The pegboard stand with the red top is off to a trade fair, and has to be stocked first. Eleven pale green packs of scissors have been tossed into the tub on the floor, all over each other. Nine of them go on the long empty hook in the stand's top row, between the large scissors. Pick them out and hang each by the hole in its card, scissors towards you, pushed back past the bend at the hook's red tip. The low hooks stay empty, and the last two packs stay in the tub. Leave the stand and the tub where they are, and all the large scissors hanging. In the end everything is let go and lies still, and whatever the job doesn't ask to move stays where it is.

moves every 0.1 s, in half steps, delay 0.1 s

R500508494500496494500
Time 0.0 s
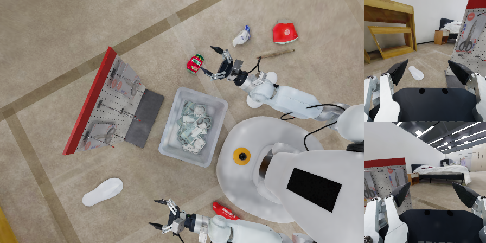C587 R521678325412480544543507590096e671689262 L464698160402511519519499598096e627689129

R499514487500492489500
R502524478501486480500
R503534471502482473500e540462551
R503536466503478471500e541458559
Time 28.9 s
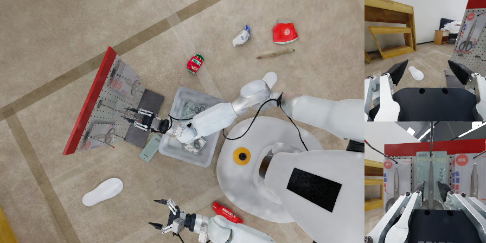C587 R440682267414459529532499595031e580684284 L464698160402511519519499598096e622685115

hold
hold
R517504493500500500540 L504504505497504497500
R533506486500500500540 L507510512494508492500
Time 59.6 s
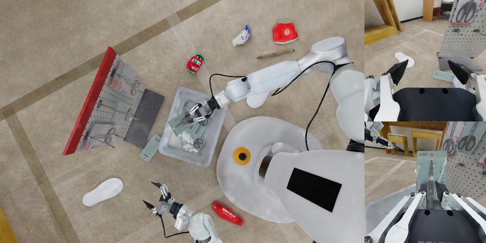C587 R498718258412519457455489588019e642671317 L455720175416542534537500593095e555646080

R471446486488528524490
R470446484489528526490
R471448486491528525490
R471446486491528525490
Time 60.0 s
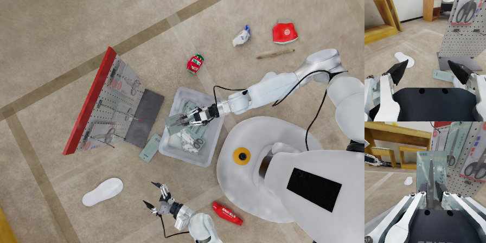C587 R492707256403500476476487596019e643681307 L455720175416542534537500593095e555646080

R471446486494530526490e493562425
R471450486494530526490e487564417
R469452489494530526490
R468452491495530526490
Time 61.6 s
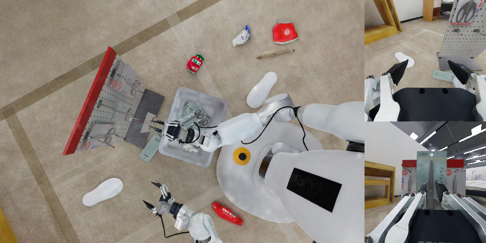C587 R466680256414456526531496595019e612699274 L455720175416542534537500593095e555646080

R483502507e466486529
R486500503
R487504505
R486506508
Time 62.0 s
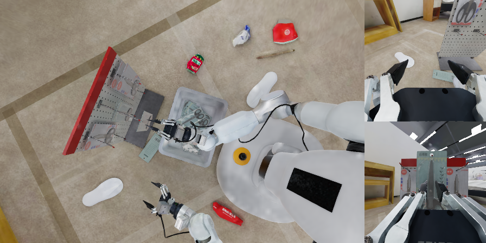C587 R463681257414456527531496595019e607697277 L455720175416542534537500593095e555646080

R487504505e474488515
R485504506e472486520
R487502505
R492502506
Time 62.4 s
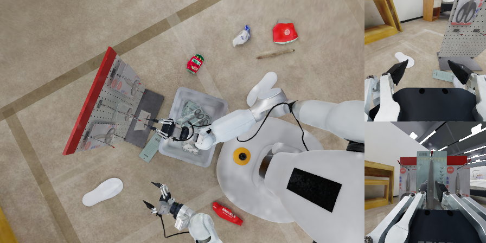C587 R461682258414456527531497595019e604696279 L455720175416542534537500593095e555646080

R497502503
hold
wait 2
R490502506
R480504510501502502490
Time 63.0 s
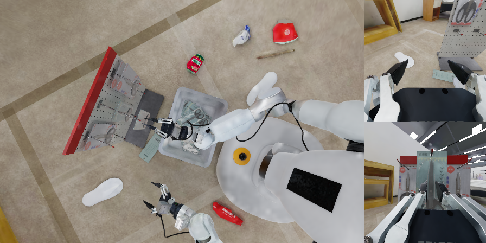C587 R460683259414456527531497595019e602696279 L455720175416542534537500593095e555646080

R465504514
R456500518
R443500525e444476506
R436500528e435472505
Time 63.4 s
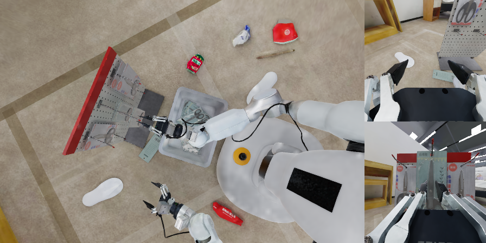C587 R452683262415455527532497595019e595694278 L455720175416542534537500593095e555646080

R444500521
R458500513
R481500506500500500514
R493500505500500500514
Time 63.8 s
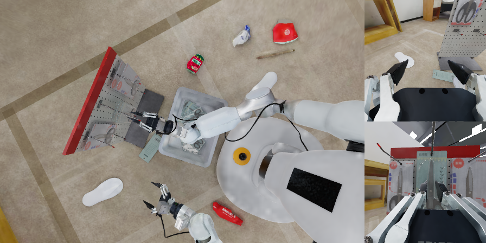C587 R444683265415455527532497595024e587690278 L455720175416542534537500593095e555646080

R498500501500500500512
R499500503500500500505
hold
hold
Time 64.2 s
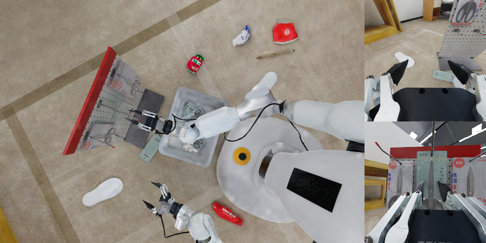C587 R444683265415455527532497595032e587690278 L455720175416542534537500593095e555646080

hold
hold
R517506493499500498540
R535510486499500498540
R554526478496500491540e544512523
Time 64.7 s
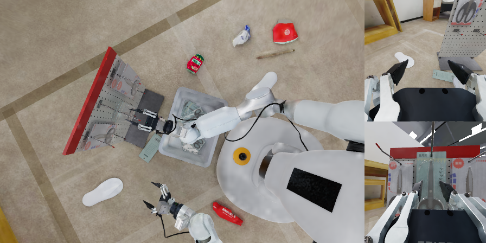C587 R446683264415455527532497595060e590691279 L455720175416542534537500593095e555646080

R563538474493502483535e554514526
R558530472494500485524
R547538477489500479514
R541550483485502469500
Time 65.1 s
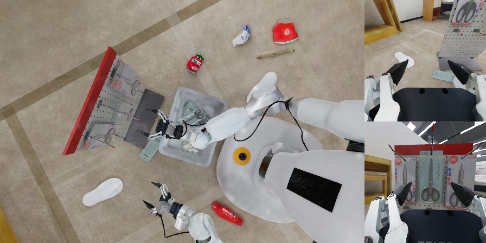C587 R456691261410469531533497594094e599694282 L455720175416542534537500593095e555646080

R542550481484502466500
R540546481484502466500
R539544484485504467500e527504508
R540546486485504467500e522502506
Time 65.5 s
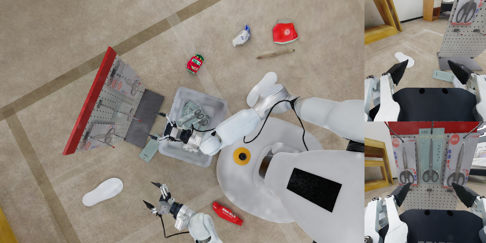C587 R464703258407500536536499593095e607696283 L455720175416542534537500593095e555646080

R538546482485502467500
R539548484484504466500
R539548484484504466500
R537548480484504466500
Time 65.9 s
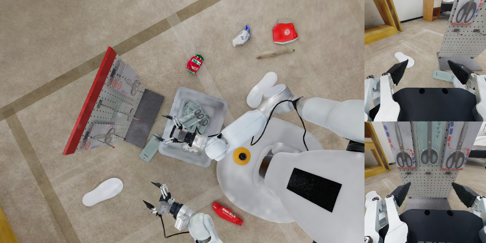C587 R472714255411528537538500592095e610697281 L455720175416542534537500593095e555646080

R540550481484504466500
R542552481483506468500e502506484
R543556483483506468500e498504486
R540556481485506469500
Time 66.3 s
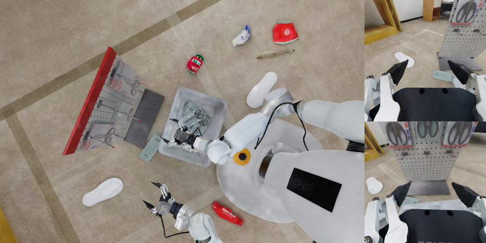C587 R479725252421550535541501591095e612698278 L455720175416542534537500593095e555646080

R525532488491504482500
R528538484491504482500
R537552485488506475500e493502492
R533546486489506479500e489498500
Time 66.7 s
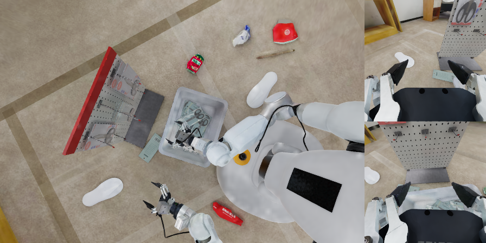C587 R486736249433567533545502589095e611699274 L455720175416542534537500593095e555646080

R529542490491506482500
R537554485489506479500
R541560483488508477500
R541560483489508479500e495500498
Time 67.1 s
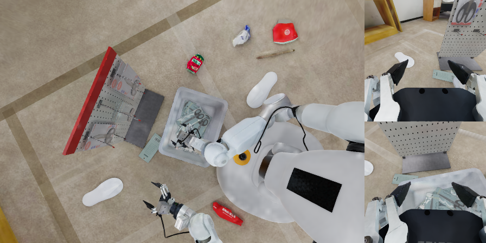C587 R492744247443577530549502587095e610699273 L455720175416542534537500593095e555646080

R543562483488508481500e494498507
R540560488493508483500
R530542494495506489500
R533544486493506488500
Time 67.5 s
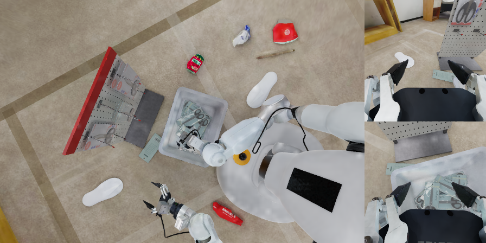C587 R499755244454584528554502584095e610700272 L455720175416542534537500593095e555646080

R538552487491508484500e494498502
R541558485491510482500e492498506
R528540495495506489500
R522534495496504491500
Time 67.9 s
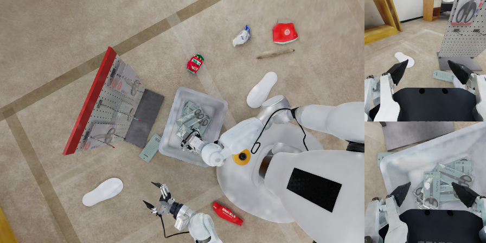C587 R506764241464590525559501581095e610700271 L455720175416542534537500593095e555646080

R523532493496504491500
R522528491496504491500e494498507
R519524492495504493500e490496513
R511516500
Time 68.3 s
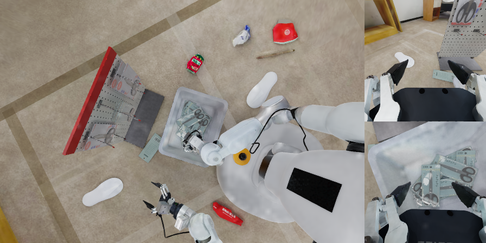C587 R509770239469593522561501579095e609700271 L455720175416542534537500593095e555646080

R512516502500502496500
R512514497
R511514495498502494500e488494513
R510514494e486492519
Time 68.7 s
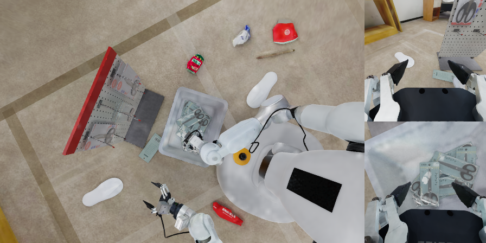C587 R512773238473594521562501578095e608699272 L455720175416542534537500593095e555646080

R506510504
R505506502
R504504500
hold
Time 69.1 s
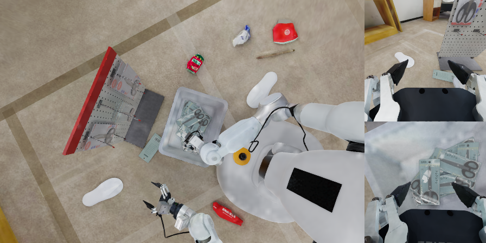C587 R512773239473594522562500578095e607698274 L455720175416542534537500593095e555646080

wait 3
R503524501502500499460
R503544501506498500460
R504564500508496499460
R505572496508496499467
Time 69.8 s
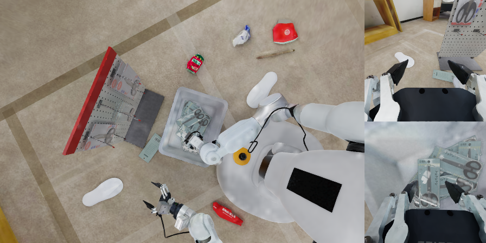C587 R512783239472593525561497579051e606698273 L455720175416542533537500593095e555646080

R504550500506498498479e479496496
R504536498504500498488e479494502
R493532503
R499528503
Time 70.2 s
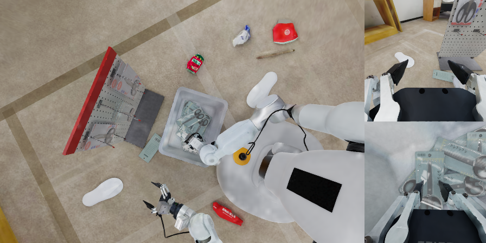C587 R513790239472592527561495579035e604698272 L455720175416542533537500593095e555646080

R500516500
R497506499
R500508500e487494510
R502508499499498498473e487494512
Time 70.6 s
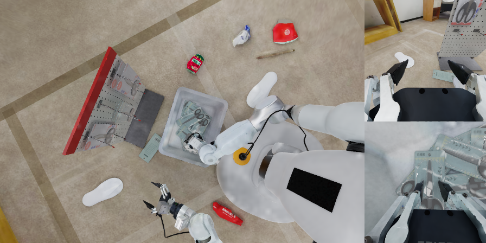C587 R512792239472592526561496579032e602698272 L455720175416542533537500593095e555646080

R503508503501498497473
R507506506501500497480
R507506506501500497490
R507506506501500497490
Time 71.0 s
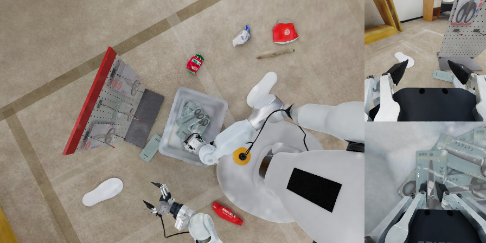C587 R511792238472592526561496580019e601697273 L455720175416542533537500593095e555646080

R507506506501500497490
R507492506
R506480504
R503456501
R498440494
R495436493
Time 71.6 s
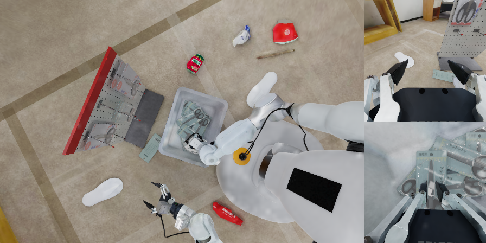C587 R513784239474593527561494579019e602697275 L455720175416542533537500593095e555646080

R494438496e491490525
R493462499e491492519
R492482501
hold
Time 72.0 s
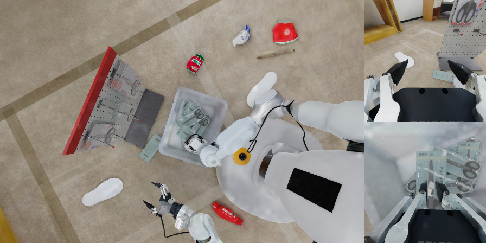C587 R512778239473593526561495579019e602696278 L455720175416542533537500593095e555646080

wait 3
R493468503505498511490
R487440505506496519490
R483418501509494527490
R478408505513494531490
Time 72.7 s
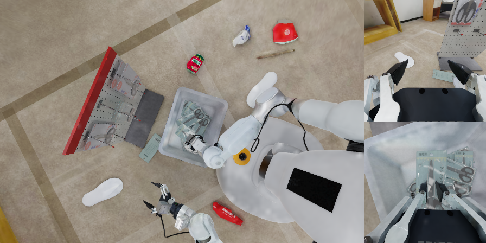C587 R509765241459585532559499581019e603695281 L455720175416542533537500593095e555646080

R476412504515492533490
R474420506517492532490
R473424507519492531490e520504502
R470424506519492531490e526508496
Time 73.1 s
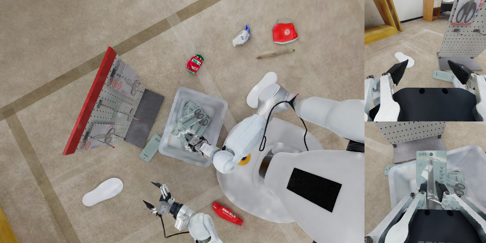C587 R503750243440570539555500583019e605695284 L455720175416542533537500593095e555646080

R476432504517492530490
R474430504517492530490
R473428509517492532490e527506498
R470424510518492534490e534510493
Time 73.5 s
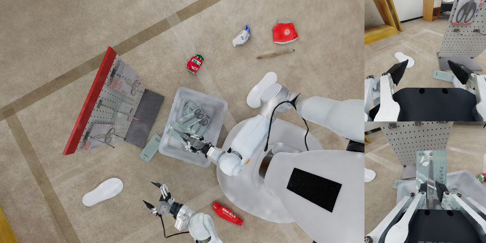C587 R496732244422545544549502587019e609695285 L455720175416542533537500593095e555646080

R479436511517494530490
R474434511517494530490
R470430510517492532490e521504498
R468426511517492532490e527508491
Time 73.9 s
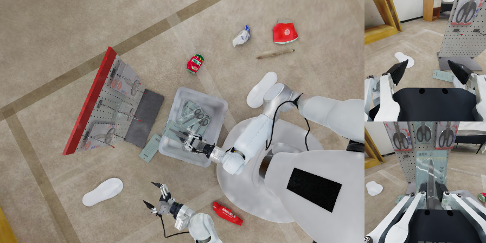C587 R491716246412519543544501590019e612696285 L455720175416542533537500593095e555646080

R476438516514496529490
R472432516515496533490
R469428515518494534490
R469428513517492532490e503500501
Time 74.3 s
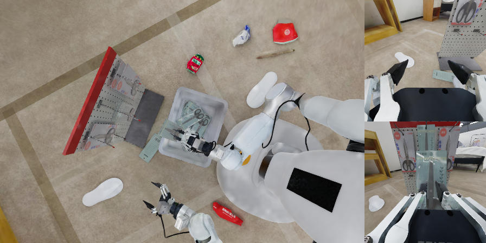C587 R485701248408493540540501592019e613696286 L455720175416542533537500593095e555646080

R469428513515492533490e505502496
R472434520514496533490
R464432517515494533490
R456428518515494531490
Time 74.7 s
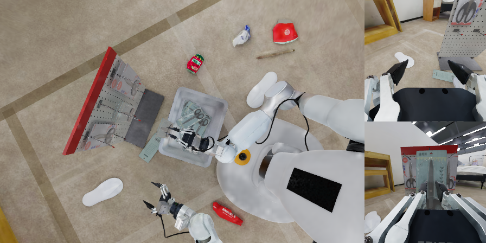C587 R481689250411470534535501594019e611695287 L455720175416542533537500593095e555646080

R448446521511496521490e465494499
R444464523507498512490e467496494
R466480516502500506490
R467488515
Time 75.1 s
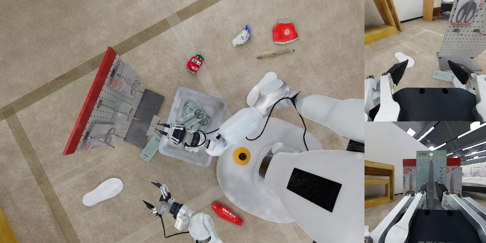C587 R471681254414459530533499594019e604693287 L455720175416542533537500593095e555646080

R464494513
R465492514
R472496511
R477502507
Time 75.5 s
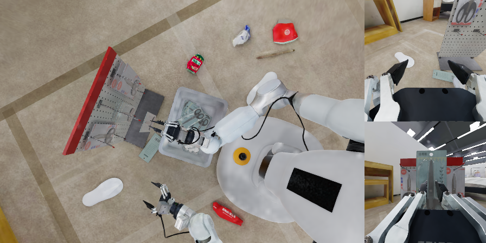C587 R466681256414459530533499594019e601692287 L455720175416542533537500593095e555646080

R485502506
R486500503
R484502504
R484502504e479492502
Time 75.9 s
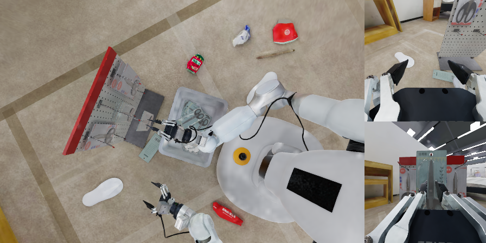C587 R464681257414459530533499594019e599692287 L455720175416542533537500593095e555646080

R485502506e478490505
R484502504
R487504505
R492502501
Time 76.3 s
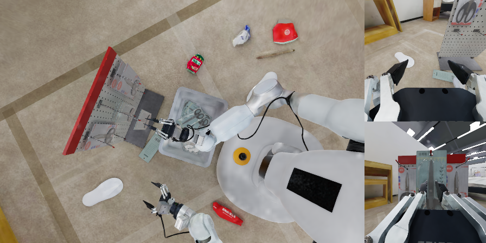C587 R461682258414459530533499594019e597691287 L455720175416542533537500593095e555646080

R496498500
R497498499
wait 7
R492502506503498503490
R484506509504498505490
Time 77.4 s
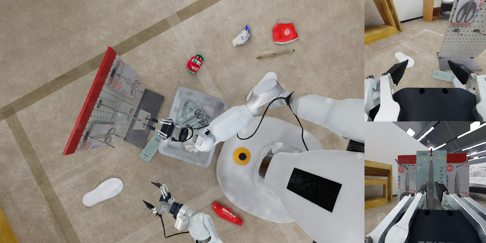C587 R460682259414458529532499595019e595690287 L455720175416542533537500593095e555646080

R472508516
R462504513
R450500520
R443500525
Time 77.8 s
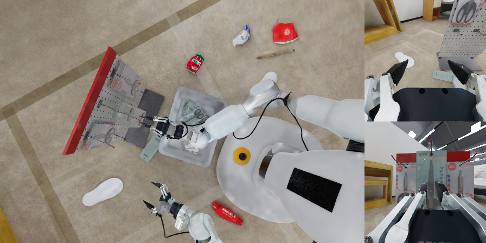C587 R452683262414457528532499595019e590689285 L455720175416542533537500593095e555646080

R451500522
R464502517
R481502508500500500514
R495500504500500500514
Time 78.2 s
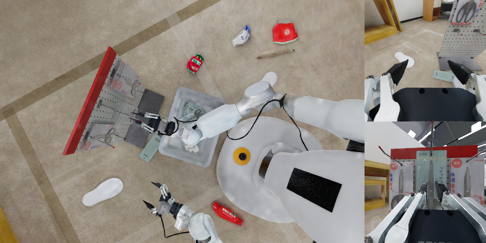C587 R446683265414457528532499595020e586687283 L455720175416542533537500593095e555646080

R501500502500500500512
R501502502500500500505
hold
hold
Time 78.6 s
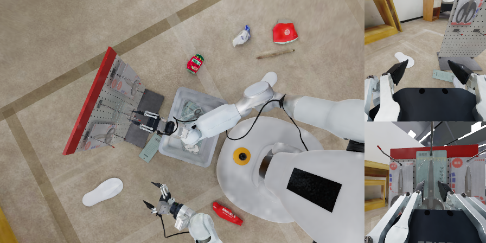C587 R446683265414457528532499595032e586687283 L455720175416542533537500593095e555646080

hold
hold
R517506495501500497540
R534510488501500497540
R553524481500496494540
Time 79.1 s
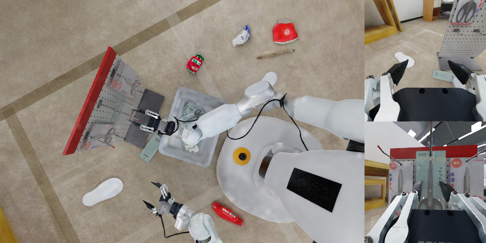C587 R450684264414458528532498595066e590688286 L455720175416542533537500593095e555646080

R561536479497492488535
R557536485497492488524
R551544492498490479514
R548554496497486471500
